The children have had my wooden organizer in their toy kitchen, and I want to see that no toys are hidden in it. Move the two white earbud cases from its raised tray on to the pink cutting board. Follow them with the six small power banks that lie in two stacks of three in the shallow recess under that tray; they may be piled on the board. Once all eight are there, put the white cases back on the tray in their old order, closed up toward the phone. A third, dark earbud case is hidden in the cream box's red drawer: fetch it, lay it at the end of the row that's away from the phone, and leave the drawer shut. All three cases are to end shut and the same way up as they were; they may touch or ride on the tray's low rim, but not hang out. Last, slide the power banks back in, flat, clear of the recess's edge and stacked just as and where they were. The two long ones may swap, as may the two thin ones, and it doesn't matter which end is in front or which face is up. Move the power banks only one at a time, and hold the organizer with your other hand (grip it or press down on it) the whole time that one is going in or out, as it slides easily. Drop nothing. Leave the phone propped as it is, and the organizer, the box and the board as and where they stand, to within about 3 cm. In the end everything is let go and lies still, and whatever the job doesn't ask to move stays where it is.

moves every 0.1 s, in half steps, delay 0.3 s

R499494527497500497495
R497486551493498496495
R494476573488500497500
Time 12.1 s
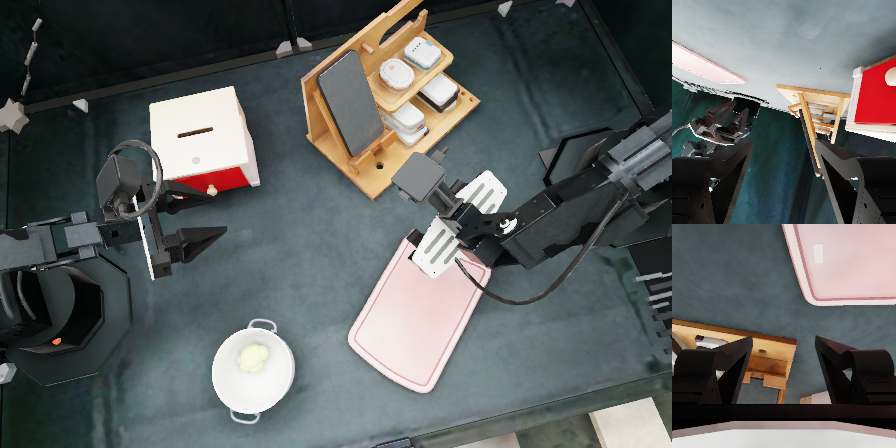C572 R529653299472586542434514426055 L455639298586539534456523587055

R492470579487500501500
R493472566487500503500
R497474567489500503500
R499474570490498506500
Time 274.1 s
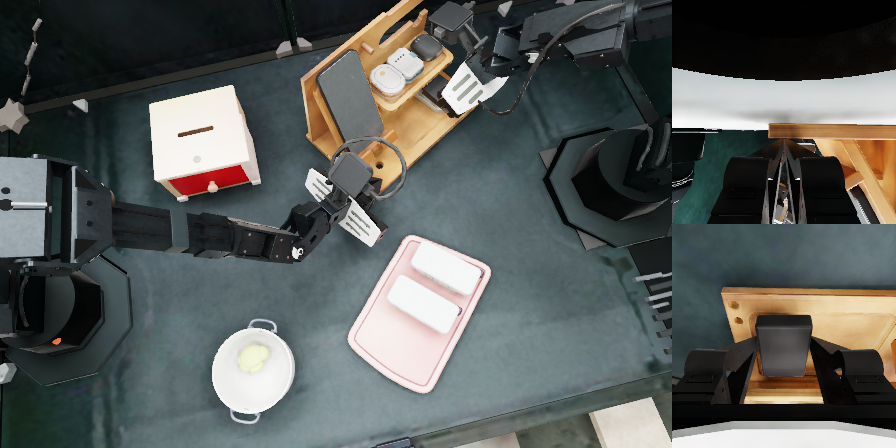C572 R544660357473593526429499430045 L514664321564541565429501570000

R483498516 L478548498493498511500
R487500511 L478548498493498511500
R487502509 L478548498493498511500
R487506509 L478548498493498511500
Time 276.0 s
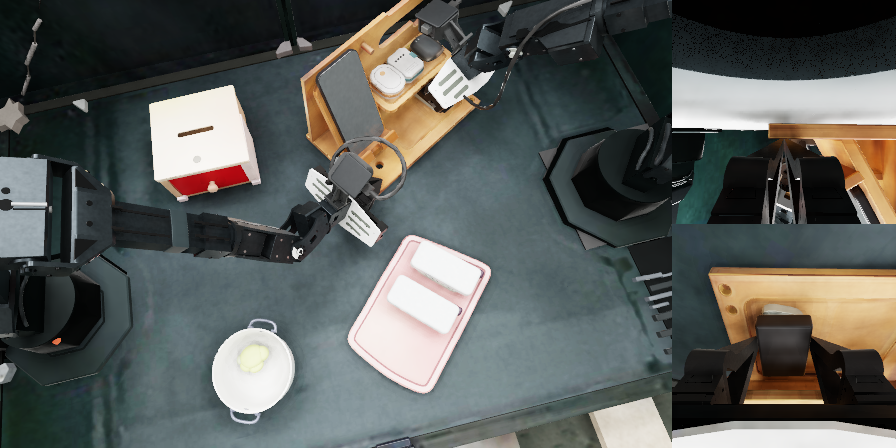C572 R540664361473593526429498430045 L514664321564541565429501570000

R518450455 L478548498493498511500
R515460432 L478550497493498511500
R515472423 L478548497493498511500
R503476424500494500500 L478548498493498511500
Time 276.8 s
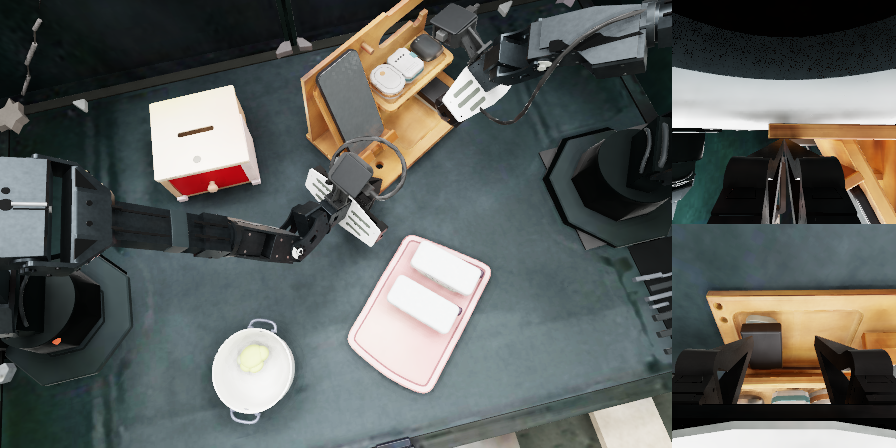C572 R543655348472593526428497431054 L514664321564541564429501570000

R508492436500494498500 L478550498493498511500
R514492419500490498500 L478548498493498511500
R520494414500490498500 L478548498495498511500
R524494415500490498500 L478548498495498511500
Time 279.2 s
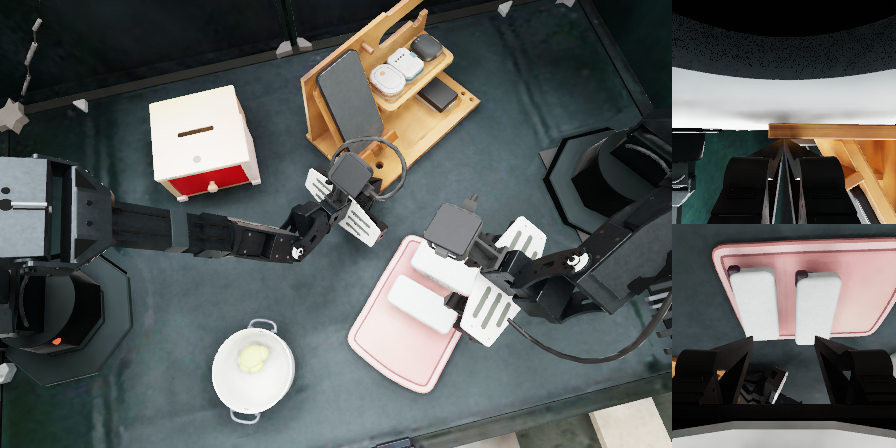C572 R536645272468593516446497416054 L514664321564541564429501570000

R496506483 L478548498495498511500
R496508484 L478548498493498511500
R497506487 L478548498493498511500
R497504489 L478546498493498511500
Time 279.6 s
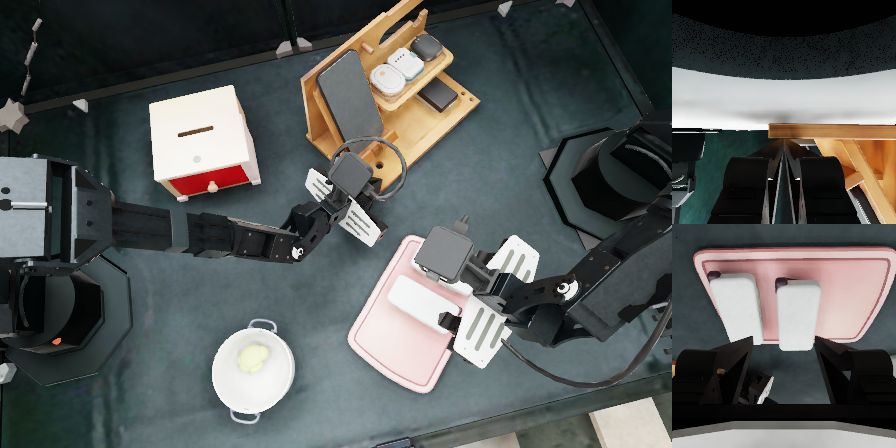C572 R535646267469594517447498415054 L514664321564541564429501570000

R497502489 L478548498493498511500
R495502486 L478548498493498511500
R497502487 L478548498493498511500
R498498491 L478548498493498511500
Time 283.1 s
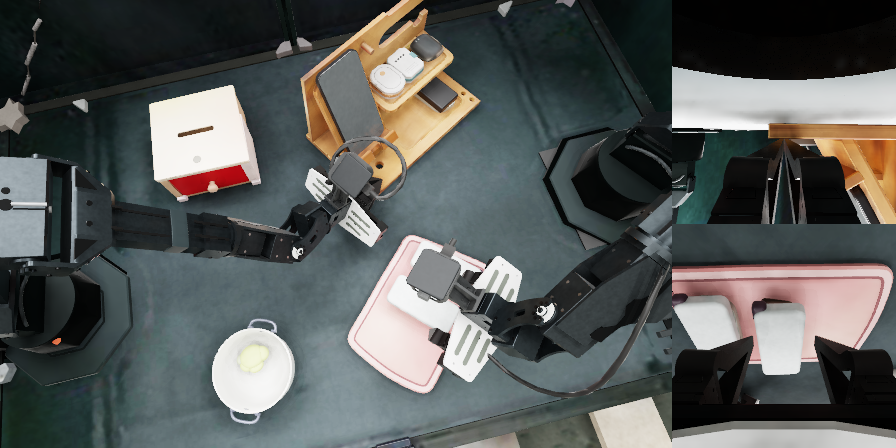C572 R533656263467593514448495415054 L514664321564541564429501570000

R507524506 L478548498493498511500
R507520506 L478548498493498511500
R507518506 L478548498493498511500
R507518506 L478546498493498511500
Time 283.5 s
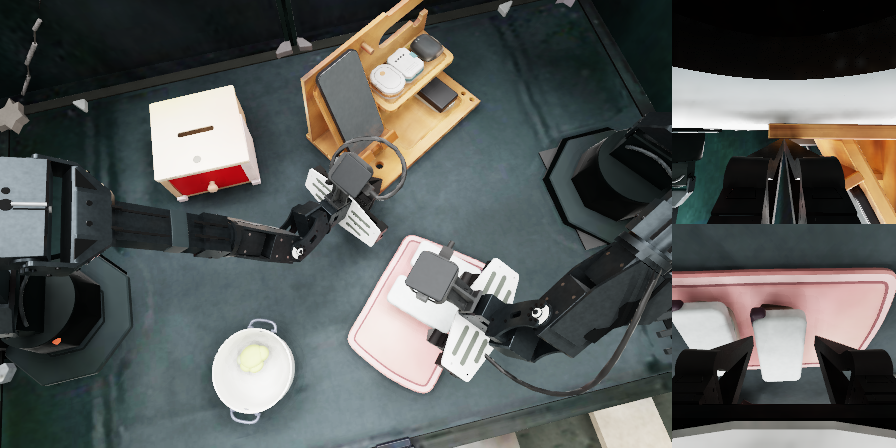C572 R532658263467593514448495415054 L514664321564541564429501570000

R507516506 L478546498493498511500
R507516506 L478548498493498511500
R505512503 L478548498493498511500
R503508503 L478548498493498511500
R502504500 L478548498493498511500
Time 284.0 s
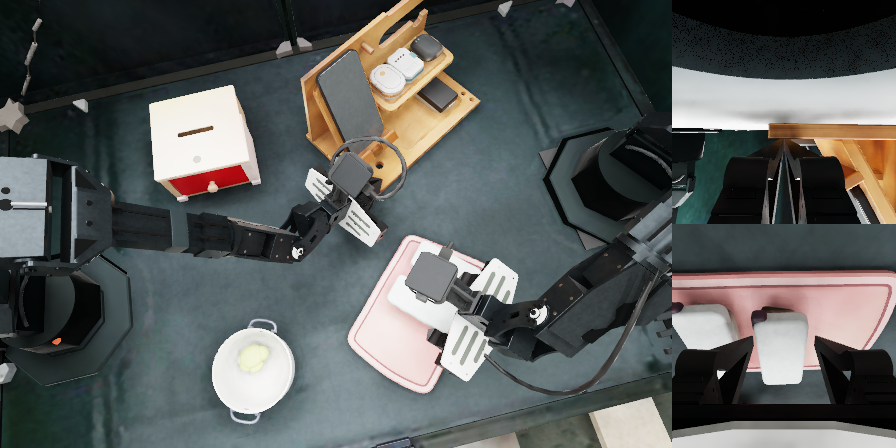C572 R533659263467593515448496415054 L514664321564541564429501570000

L478550498493498511500
L478550498493498511500
L478548498495498511500
L478546498495498511500
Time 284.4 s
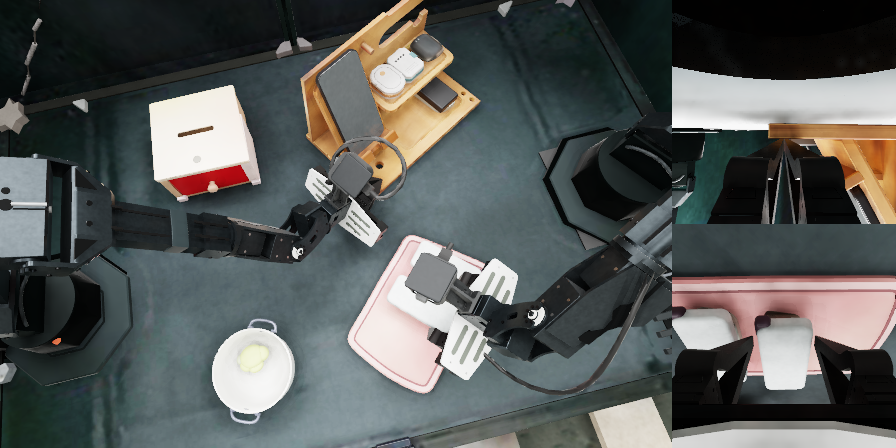C572 R533660264468593516448497415054 L514664321564541564429501570000

R500500500500500500481 L478546498493498511500
R500500500500500500481 L478546498493498511500
R500500500500500500489 L478548498493498511500
R500500500500500500490 L478550498493498511500
R500500500500500500490 L478548498493498511500
L478548498495498511500
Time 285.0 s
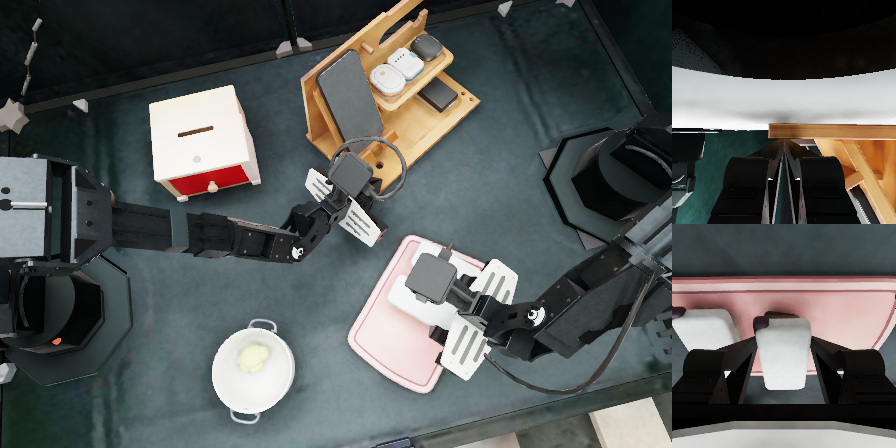C572 R533660264468593516448497415046 L514664321564541564429501570000

L478546498495498511500
L478546498493498511500
L478546498493498511500
L478548498493498511500
L478548498493498511500
L478548498493498511500
L478548498493498511500
L478546498493498511500
L478548498493498511500
L476550498493498511500
L478548498493498511500
R497468497498500501490 L478548498495498511500
R493438494497500503490 L478548498495498511500
R505436520497502503490 L478548498493498511500
R514444543497504503490 L478548498493498511500
R521462555498506501490 L478546498493498511500
R522476568498508501490 L478546498493498511500
R526484575498508501490 L478548498493498511500
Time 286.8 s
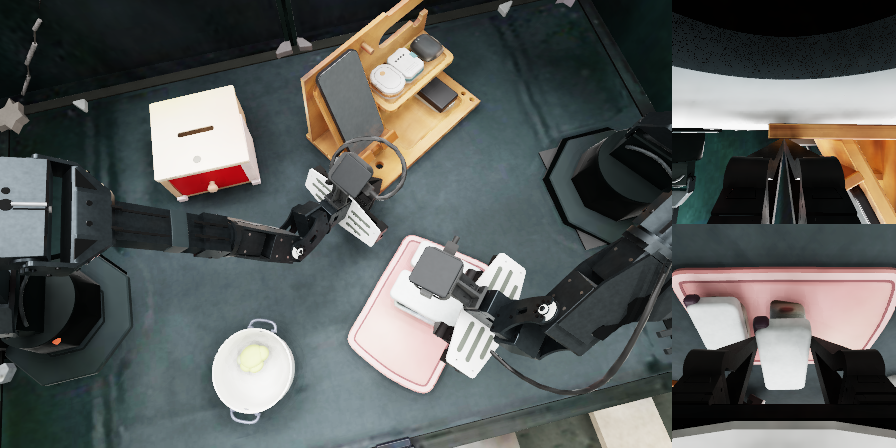C572 R535655266468593517448498415046 L514664321564541564429501570000

R523488570497508503490 L478548498493498511500
R523490570500508502490 L478548498493498511500
R522492574500508502490 L478548498493498511500
R520492569500508502490 L478546498493498511500
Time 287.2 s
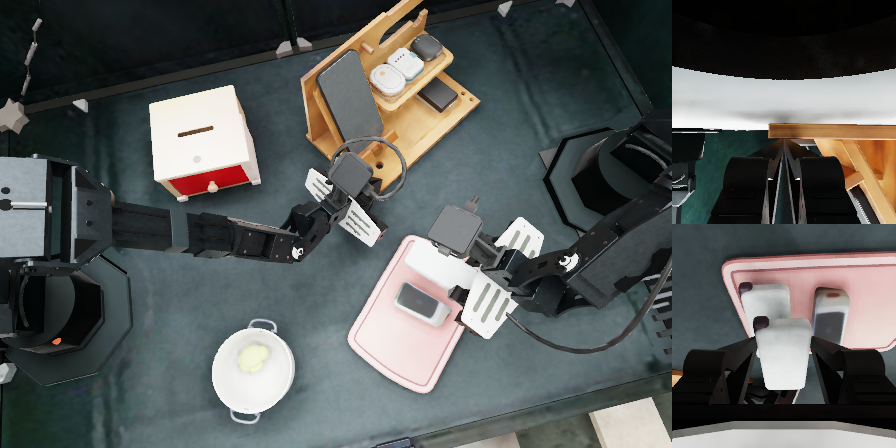C572 R540652277470594518444498417046 L514664321564541564429501570000

R516496574500508502490 L478548498493498511500
R515498578500508502490 L478548498493498511500
R510500573499508504490 L478548498493498511500
R505502576500508502490 L478548498493498511500
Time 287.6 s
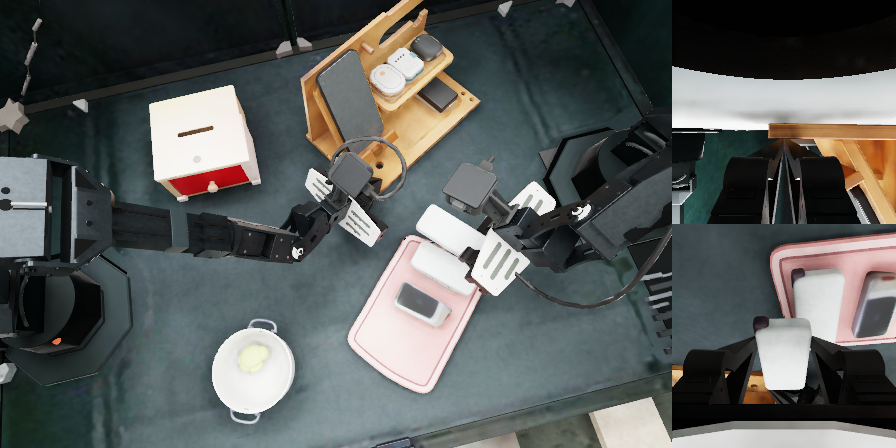C572 R544652289470594519440498420046 L514664321564541564429501570000

R504506582501508502490 L478548498493498511500
R502506575500508502490 L478548498493498511500
R497508576500508502490 L478548498493498511500
R494510579500508502490 L478548498493498511500
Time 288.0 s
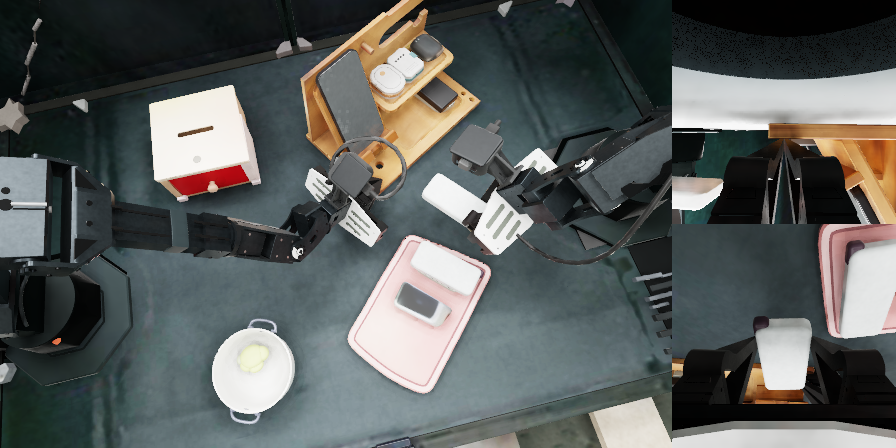C572 R547652302471593520437497422046 L514664321564541564429501570000

R493510575500508502490 L478546498493498511500
R490510570502508500490 L478548498493498511500
R491512560500508500490 L478548498493498511500
R491512553500506500490 L478548498493498511500
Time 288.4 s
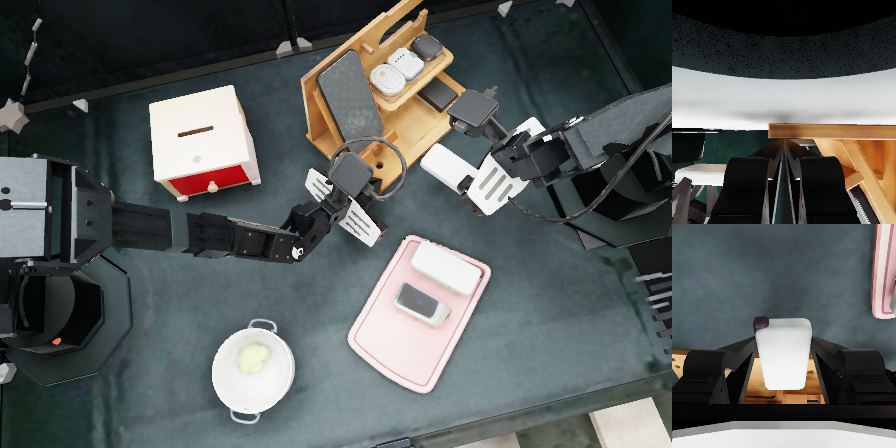C572 R547654316471593522434497425046 L514664321564541564429501570000

R493512546 L478548498493498511500
R493512535500504498490 L478548498495498511500
R493510527 L478548498493498511500
R494508523 L478546498493498511500
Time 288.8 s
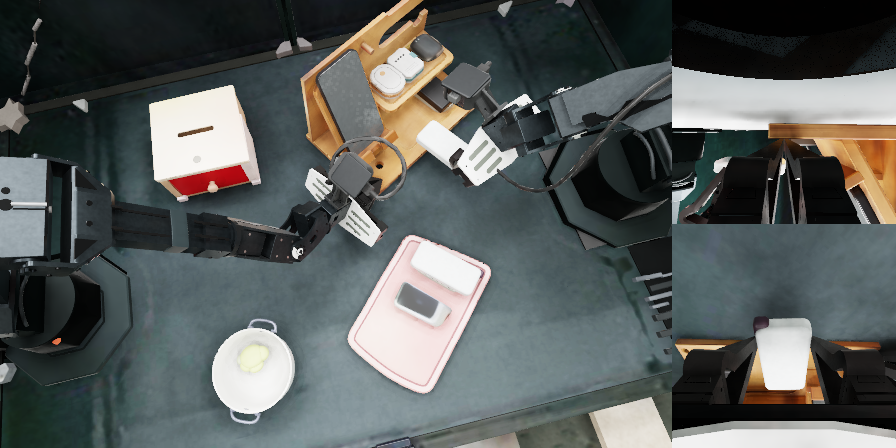C572 R545655326471593524431497428046 L514664321564541564429501570000

R493504521 L478546498493498511500
R493504519500504500490 L478548498493498511500
R494502517 L478548498493498511500
R492502516 L478548498493498511500
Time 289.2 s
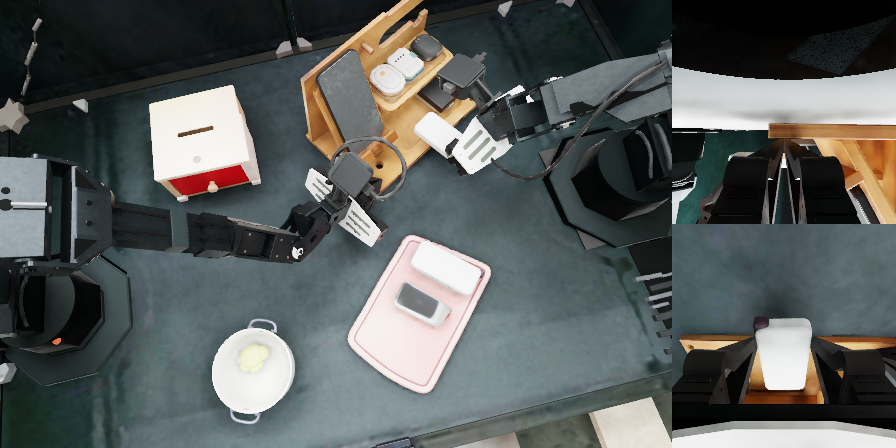C572 R545657330472593524430498429046 L514664321564541564429501570000

R490500516 L478548498493498511500
R493502513 L478548498493498511500
R492500506 L478548498493498511500
R493498504 L478548498493498511500
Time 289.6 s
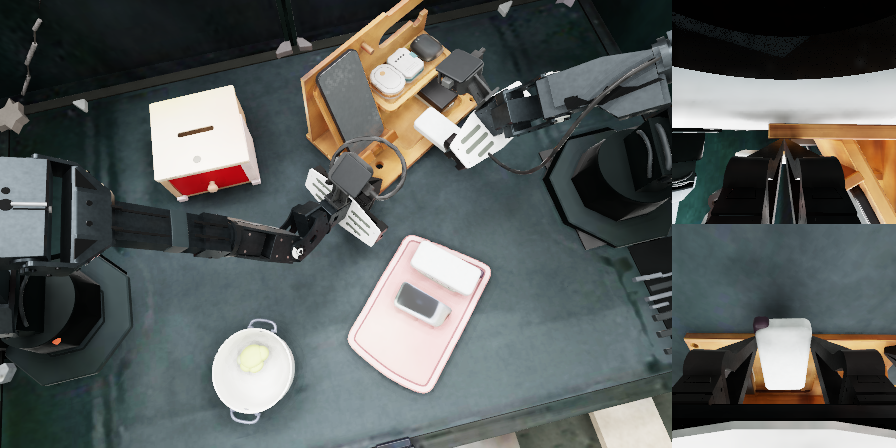C572 R545658333473593525429498430046 L514664321564541564429501570000

R493498502 L478548498493498511500
R493498504 L478548497493498511500
R493498504 L478548498493498511500
R493498502 L478546498493498511500
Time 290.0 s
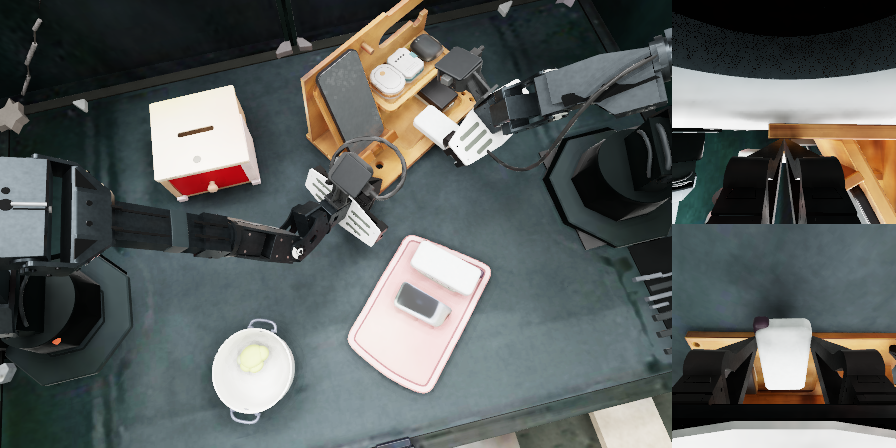C572 R545658334473593525429498430046 L514664321564541564429501570000

R494496500 L478548498493498511500
R496496501 L478548498493498511500
L478548498493498511500
L478548498493498511500
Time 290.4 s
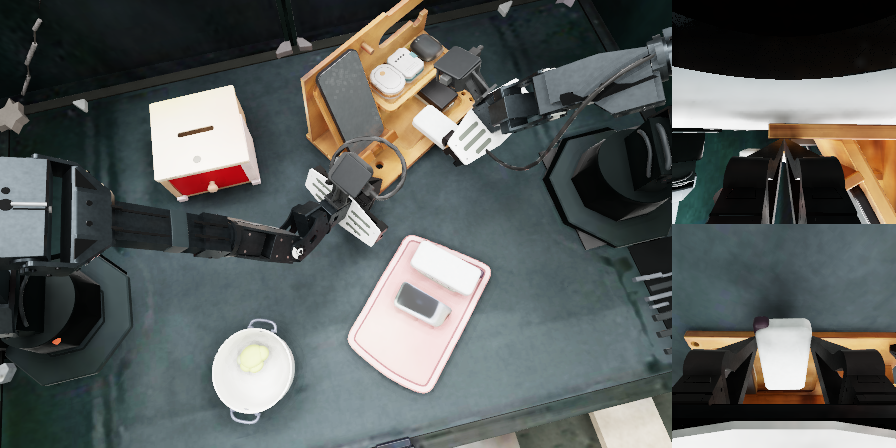C572 R544658334473593525429498430046 L514664321564541564429501570000

L478548498493498511500
L478548498493498511500
R510500519 L478548498493498511500
R519500540500500498490 L478548498493498511500
R524502560 L478548498493498511500
R524502566 L478548498493498511500
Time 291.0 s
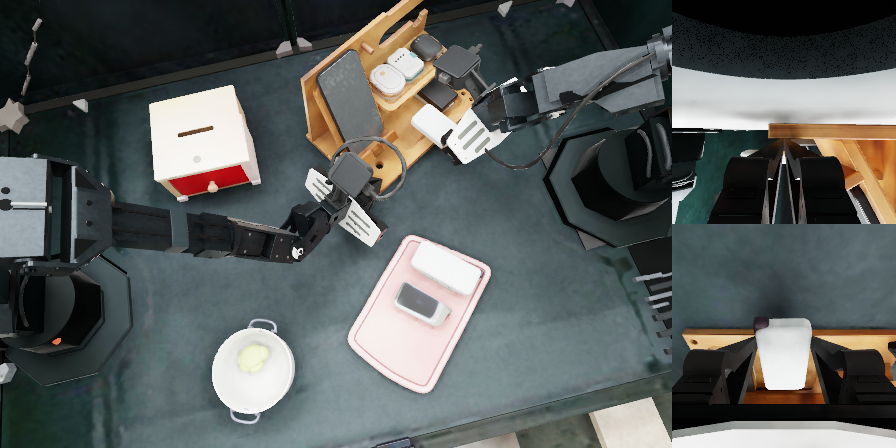C572 R544658335473593525429498430046 L514664321564541564429501570000

R513504569 L478548498493498511500
R504504567500504502490 L478548498495498511500
R499502545 L478548497493498511500
R488498538 L478546498493498511500
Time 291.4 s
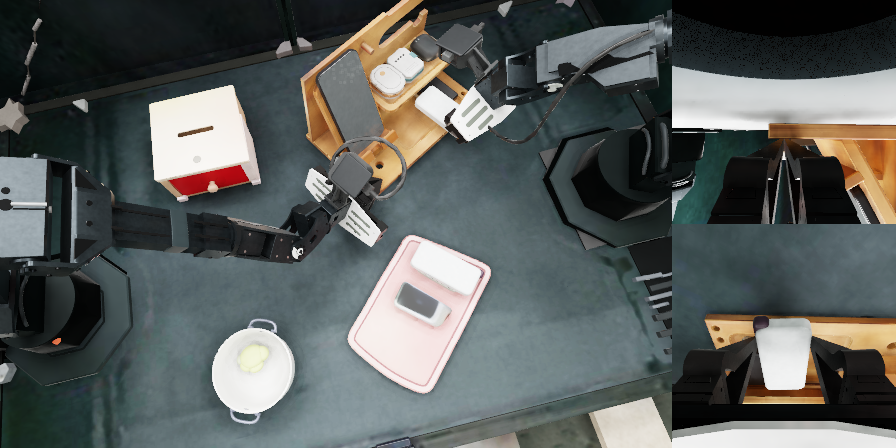C572 R546658345474593525429499429046 L514664321564541564429501570000

R483500535 L478546498493498511500
R483500533 L478548498493498511500
R483498527 L478548498493498511500
R481498520 L478548498493498511500
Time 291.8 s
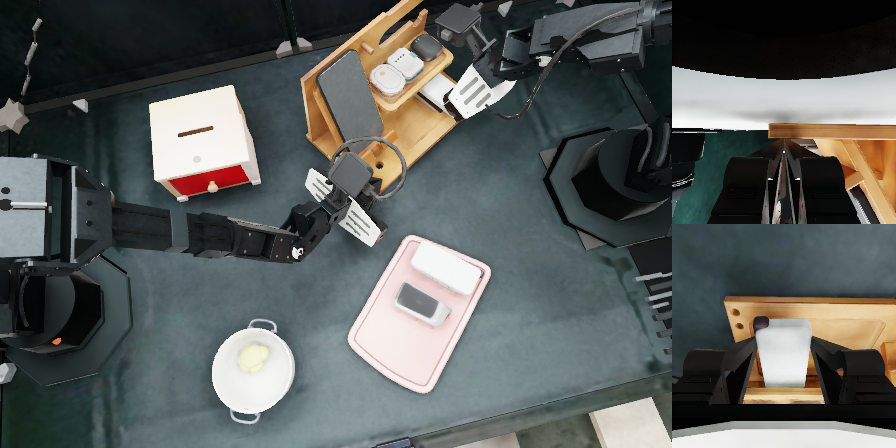C572 R546658354474593526429499430046 L514664321564541564429501570000

R481498518 L478548498493498511500
R483498516 L478548498493498511500
R487498511 L478548498493498511500
R489502510 L478548498493498511500
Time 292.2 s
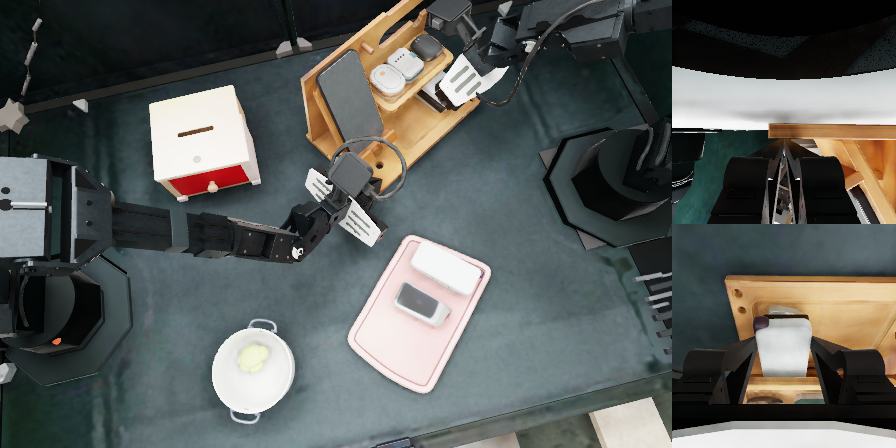C572 R543658358474593526428499430046 L514664321564541564429501570000

R490504506 L478548498493498511500
R490508506 L478548498493498511500
R492508506 L478548498493498511500
R495504505 L478548498493498511500
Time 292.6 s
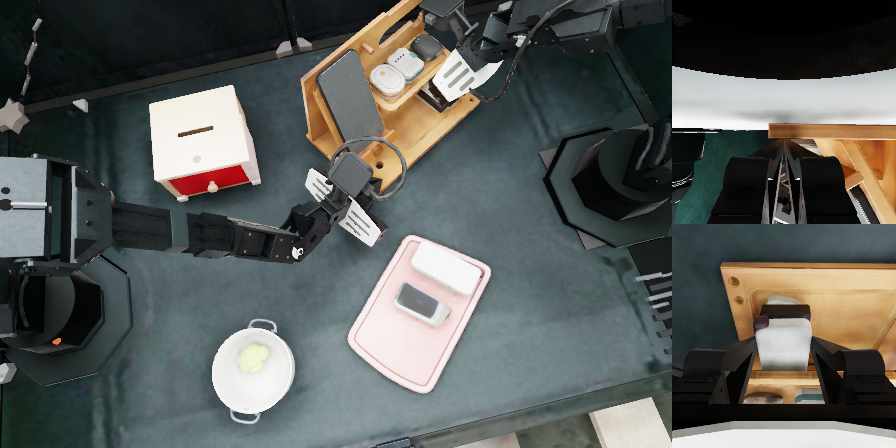C572 R541659360474593525428499430046 L514664321564541564429501570000

L478548498493498511500
L478548498493498511500
L478548498493498511500
L478548498493498511500
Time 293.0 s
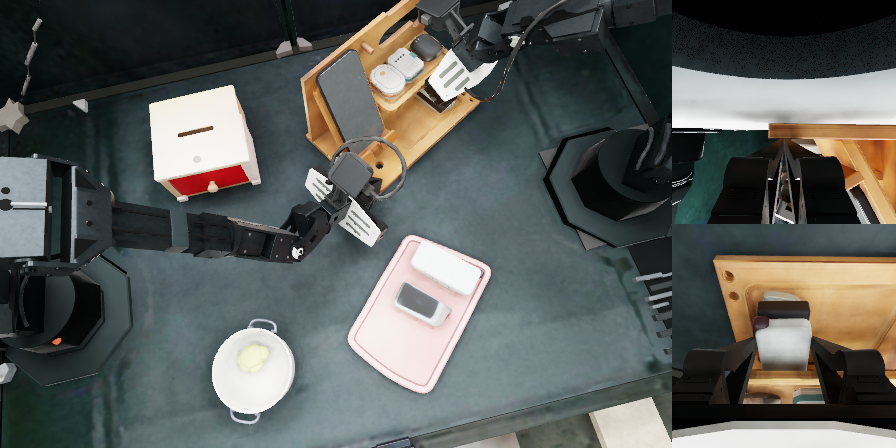C572 R540659361473593526428499430046 L514664321564541564429501570000

L478548498493498511500
L478548498493498511500
R504502501 L478548498493498511500
R504502499 L478548498493498511500
L478548498493498511500
L478548498493498511500
R502502499 L478548498493498511500
L478548498493498511500
R502502499500500500514 L478548498493498511500
R502500500500500500509 L478548498493498511500
R518482488500500498507 L478548498493498511500
R528462472 L478548498493498511500
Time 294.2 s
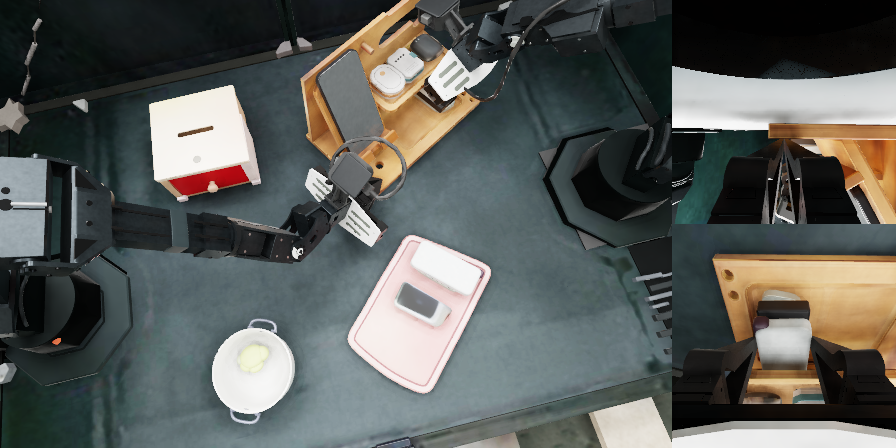C572 R540659361473593526428498430047 L514664321564541564429501570000

R526458447 L478548498495498511500
R519464426 L478548498493498511500
R512476429501494502500 L478546498493498511500
R500484428501492504500 L478546498493498511500
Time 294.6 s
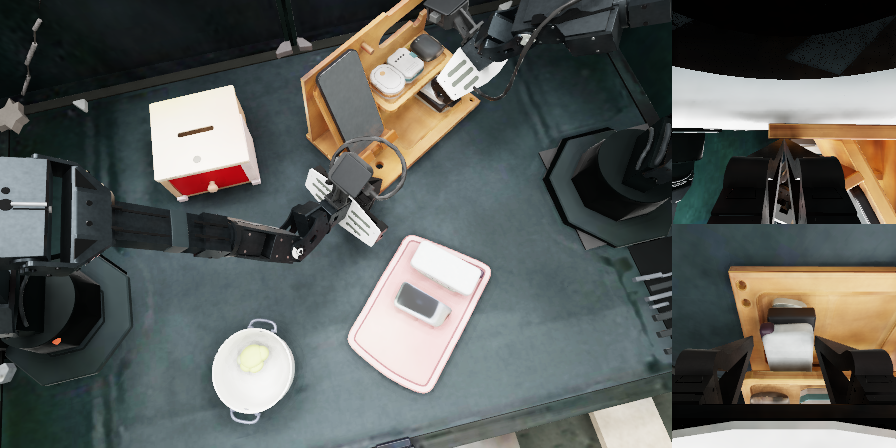C572 R544657359475593526427499431054 L514664321564541564429501570000

R491492423503494505500 L478548498493498511500
R483496421505492505500 L478548498493498511500
R488494417507490506500 L478548498493498511500
R498492417507490506500 L478548498493498511500
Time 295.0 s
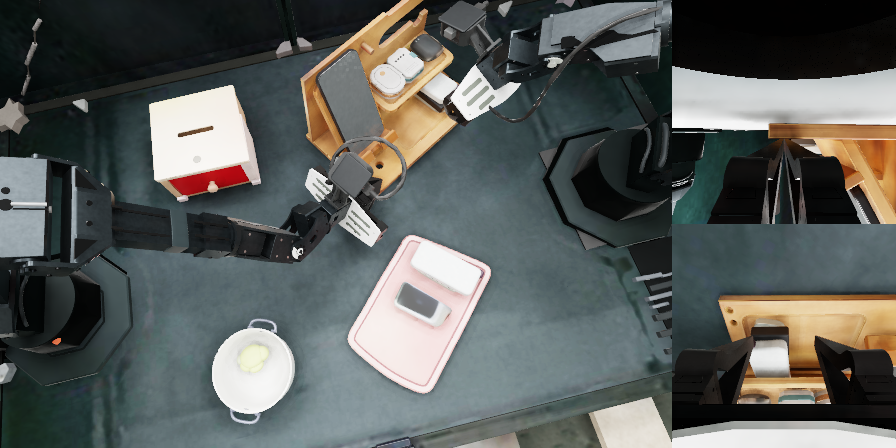C572 R546653347473593526427498431054 L514664321564541564429501570000

R501490422506488508500 L478548498493498511500
R506492421506488508500 L478548498493498511500
R512494421508490508500 L478548498493498511500
R513494423509490506500 L478548498493498511500
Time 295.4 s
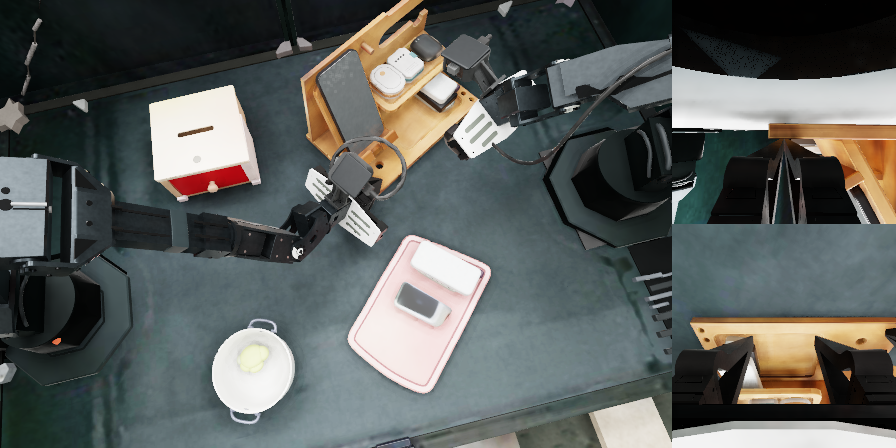C572 R545653333469591527429497429054 L514664321564541564429501570000

R510490422509488506500 L478548498493498511500
R508484421506490508500 L478548498493498511500
R504482419506490510500 L478546498493498511500
R501478416507488512500 L478546498493498511500
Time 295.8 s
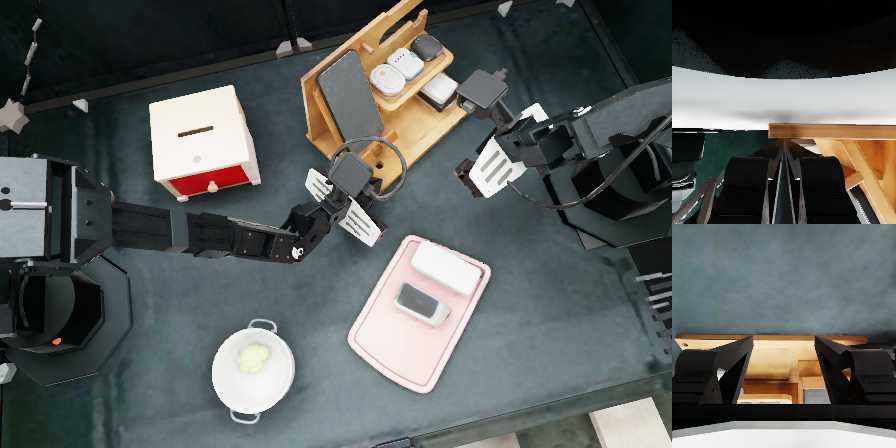C572 R546653320464589529432496427054 L514664321564541564429501570000

R499478413511486513500 L478546498493498511500
R497480417511486513500 L478548498493498511500
R493478416513484516500 L478548498493498511500
R486476416516484519500 L478548498493498511500
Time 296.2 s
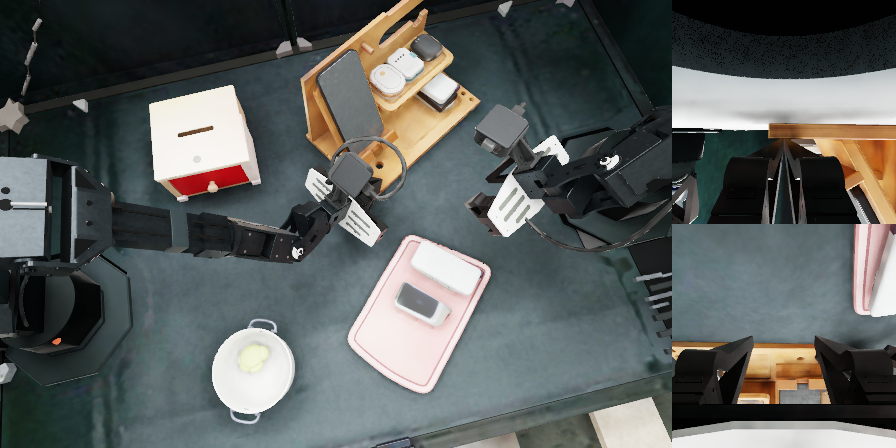C572 R548651306459586530435495424054 L514664321564541564429501570000

R486476418516484519500 L478548498493498511500
R486482426514484516500 L478548498493498511500
R485488436513486516500 L478548498493498511500
R485492445511488515500 L478548498495498511500
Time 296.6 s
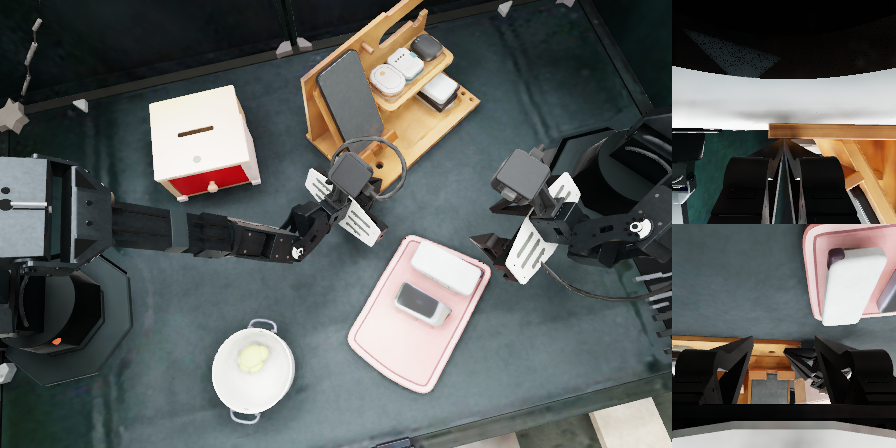C572 R548648293449580533441496419054 L514664321564541564429501570000

R487492453507490512500 L478548498493498511500
R489498464504494507500 L478548498493498511500
R490502473501496504500 L478548498493498511500
R493506480 L478548498493498511500
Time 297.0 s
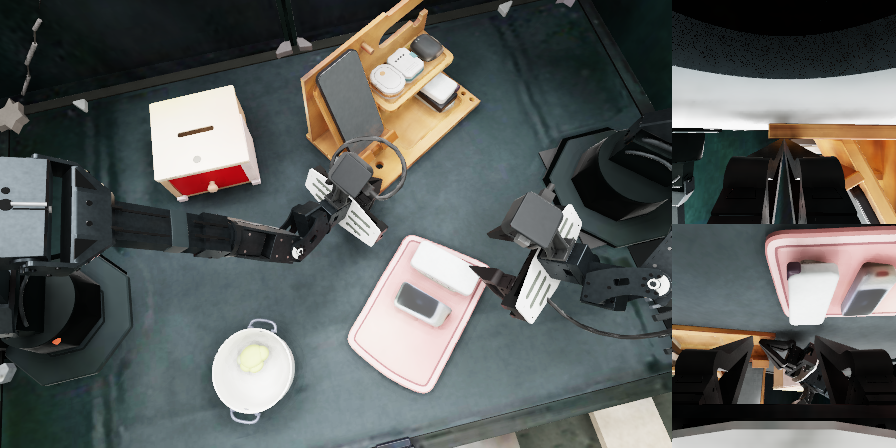C572 R546648284441573535447498415054 L514664321564541564429501570000

R493504480 L478548498493498511500
R495502480 L478548498493498511500
R495502480 L478548498493498511500
R495502480 L478548498493498511500
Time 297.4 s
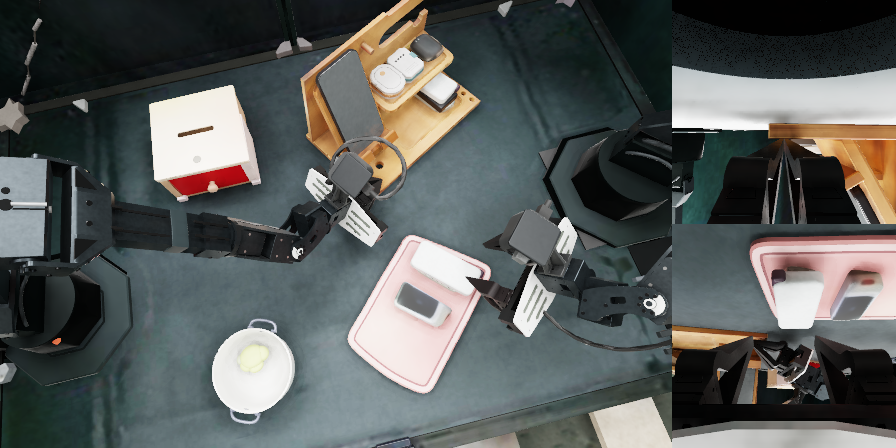C572 R544649281440572536448498415054 L514664321564541564429501570000

R494502482 L478548498493498511500
R496496484 L478548498493498511500
R497492487 L478548498493498511500
R497492487 L478548498493498511500
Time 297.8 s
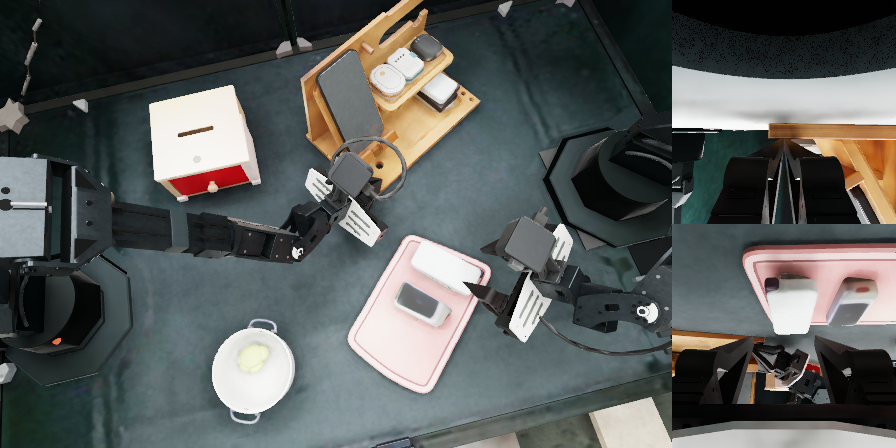C572 R544651280440572536448499415054 L514664321564541564429501570000

R499492489 L478548498493498511500
R499490487 L478548498493498511500
R498494491 L478548498493498511500
R499496496 L478548498493498511500
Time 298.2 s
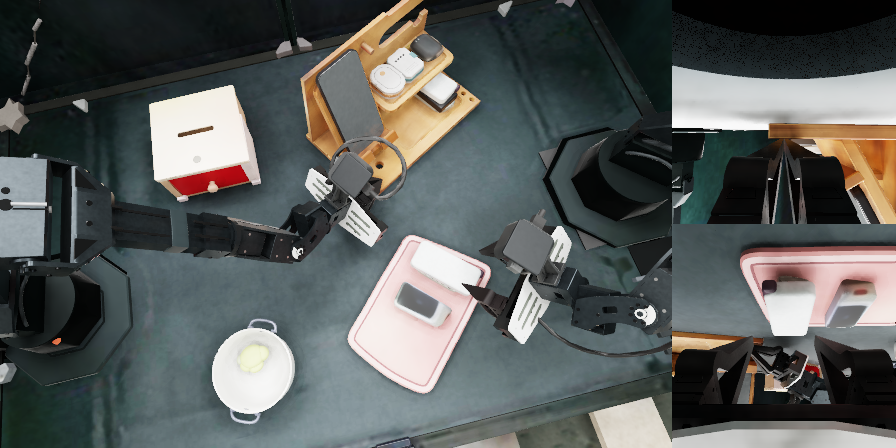C572 R544652279440572535448498415054 L514664321564541564429501570000

L478548498493498511500
L478548498493498511500
L478548498493498511500
R500516500 L478546498493498511500
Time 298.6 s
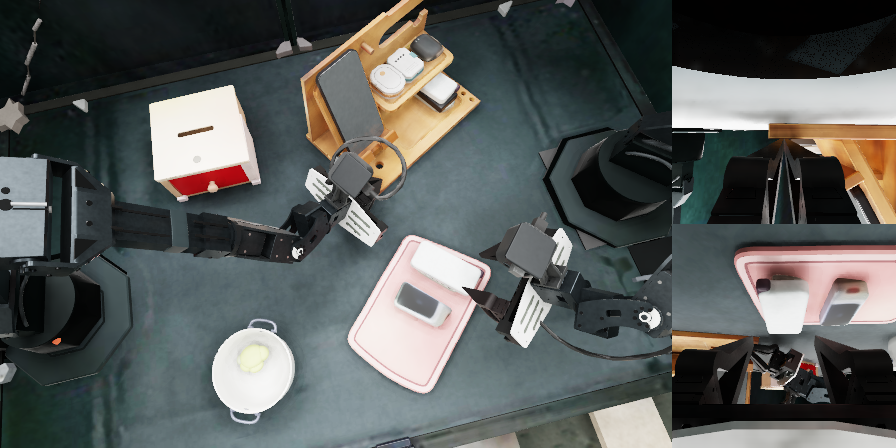C572 R543651278439571534449498414054 L514664321564541564429501570000

R498530500 L478546498493498511500
R500538500 L478548498493498511500
R503532505 L478548498493498511500
R502528507 L478548498493498511500
R502528507 L478548498493498511500
R504526507 L478548498493498511500
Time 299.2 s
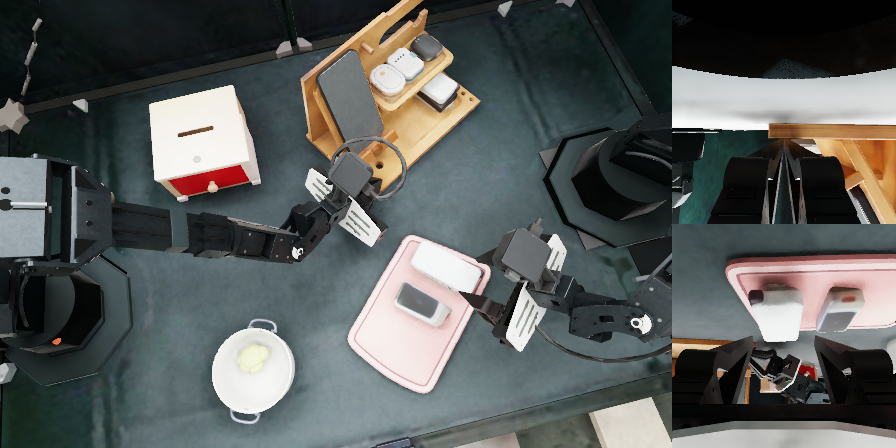C572 R543654277438571534448496414054 L514664321564541564429501570000

R504524509 L478548498493498511500
R504522509 L478548498493498511500
R504522507 L478548498493498511500
R504520509504500499500 L478548498493498511500
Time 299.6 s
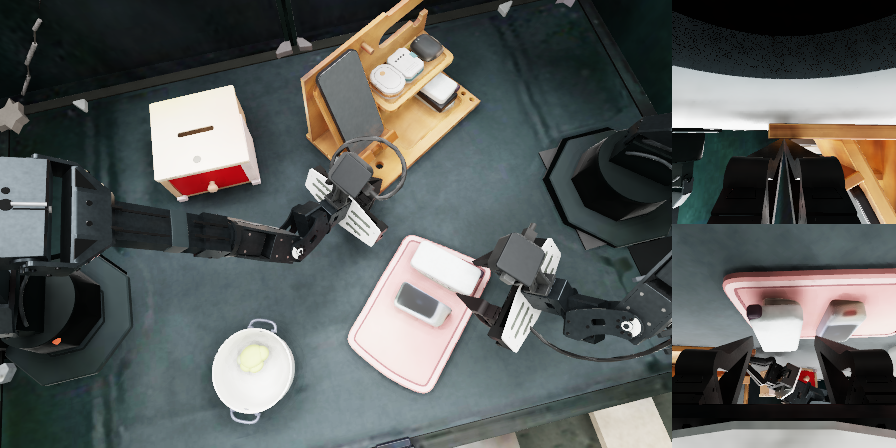C572 R543658276438571534449496414054 L514664321564541564429501570000

R504516509 L478548498495498511500
R506516510 L478548498493498511500
R508514510 L478546498493498511500
R508514508 L478546498493498511500
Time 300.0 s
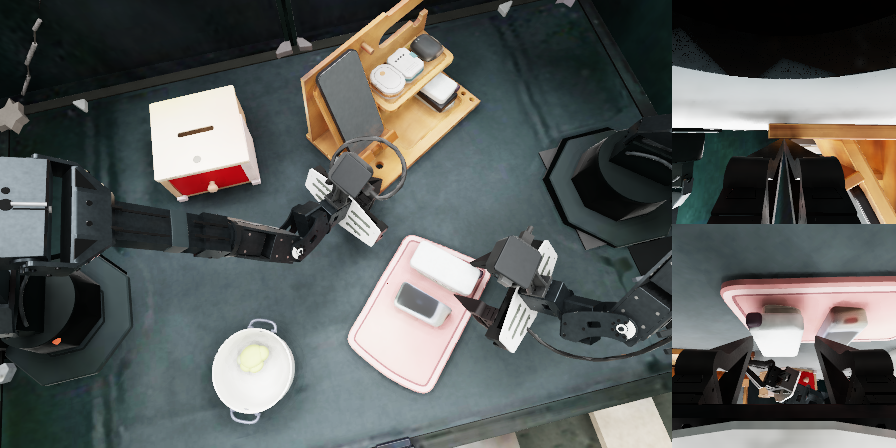C572 R542659276437570534449496414055 L514664321564541564429501570000

R508514508 L478548498493498511500
R508514508 L478548498493498511500
R508514508 L478548498493498511500
R508514508 L478548498493498511500
R508514508 L478548498493498511500
R506506508 L478548498493498511500
R506498508 L478548498493498511500
R504492507 L478548498493498511500
R502486507 L478546498493498511500
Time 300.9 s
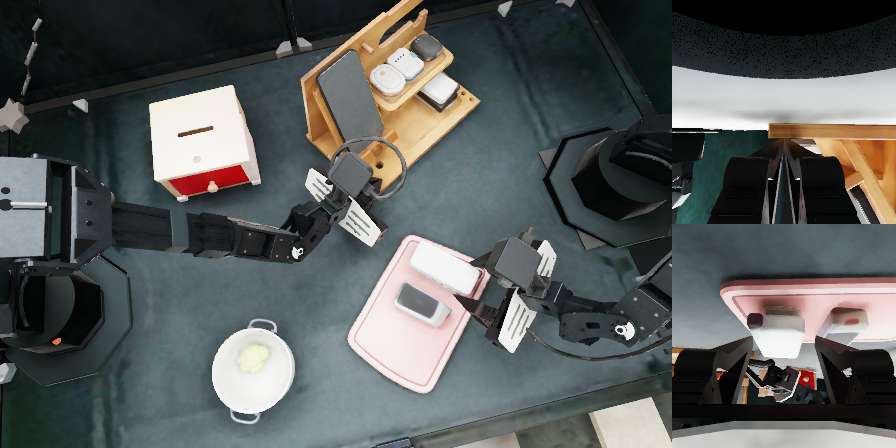C572 R542660277437570534449497414055 L514664321564541564429501570000

R500486506 L478548498493498511500
R500492506 L478548497493498511500
R499494506 L478548498493498511500
R499496504 L478548498493498511500
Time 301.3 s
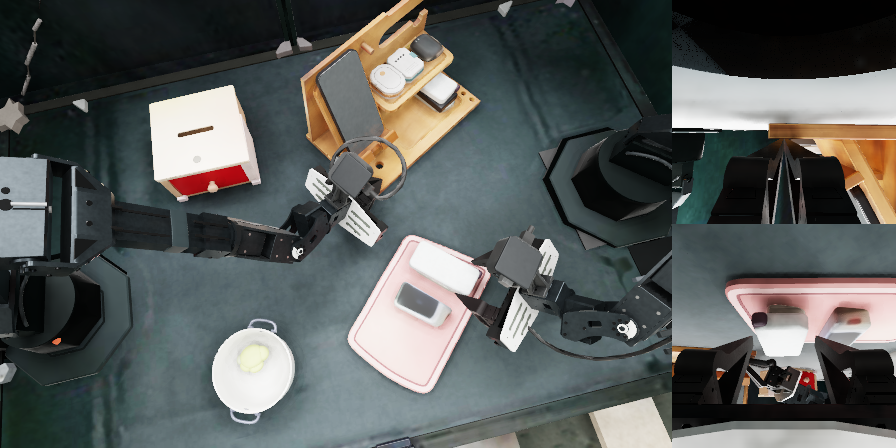C572 R543659277438570535449498414055 L514664321564541564429501570000

R499496504 L478548498493498511500
R499496504 L478548498493498511500
R499496504 L478548498493498511500
R499498504 L478548498493498511500
L478548498493498511500
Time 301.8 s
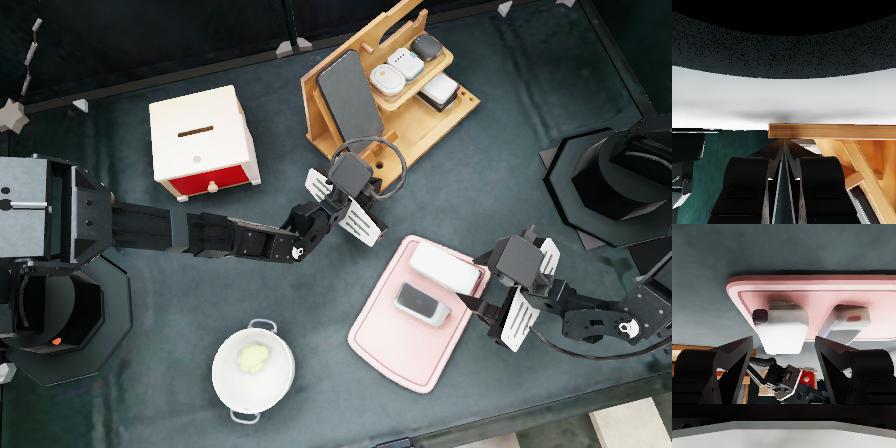C572 R543658277438570535449498414055 L514664321564541564429501570000

L478548498493498511500
L478548498493498511500
L478548498493498511500
R502506500 L478548498493498511500
R500510500 L478548498493498511500
R500516500 L478548497493498511500
R498520500 L478548498493498511500
R500522502 L478548498493498511500
R500522502 L478546498493498511500
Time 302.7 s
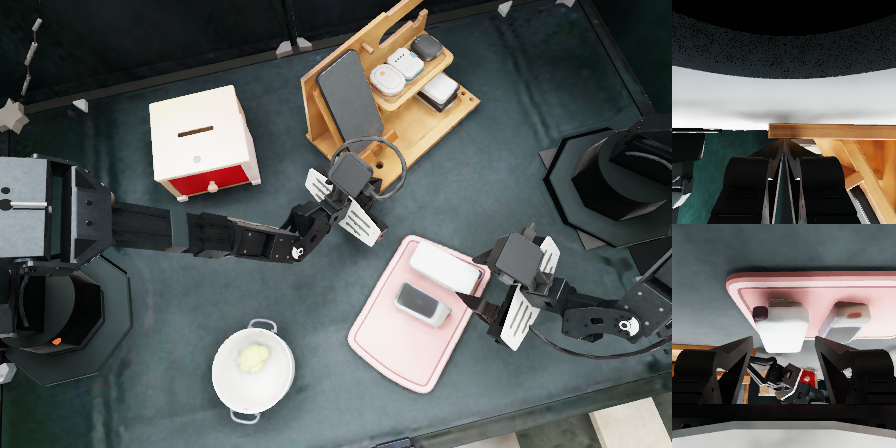C572 R543658277438571534449497414055 L514664321564541564429501570000

R500518502 L478546498493498511500
R501512504 L478546498493498511500
R503510505 L478548498493498511500
R503510503 L478548498493498511500
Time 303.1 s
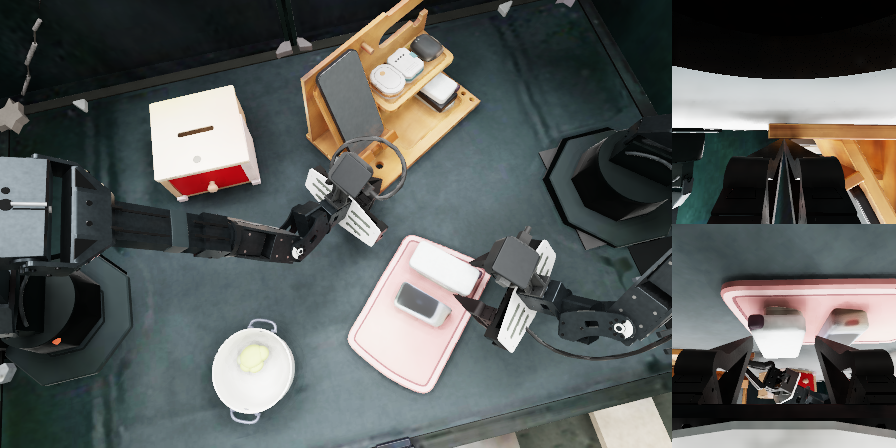C572 R542660277438571534449497414055 L514664321564541564429501570000

R503510505 L478548498493498511500
R503510505 L478548498493498511500
R501508504 L478548498493498511500
R501504502 L478548498493498511500
L478548498493498511500
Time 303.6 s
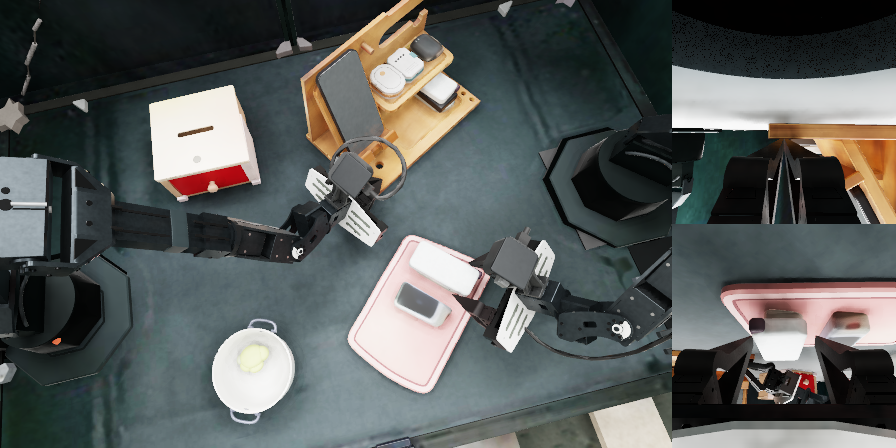C572 R542661277438571534449497414055 L514664321564541564429501570000

L478548498493498511500
L478548498493498511500
L478548498493498511500
R500500498498500500481 L478548498493498511500
